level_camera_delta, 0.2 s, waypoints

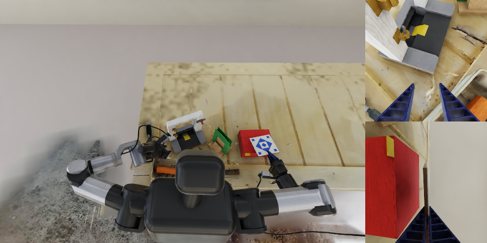R 477 1138 465, -32 16 93, -3 -99 16, 6. L -108 1159 500, 50 75 43, 65 0 -76, 40. Camera 1269, -1 86 51, 100 2 0

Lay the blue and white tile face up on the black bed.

R499498501501500500494 L500500500500500500501
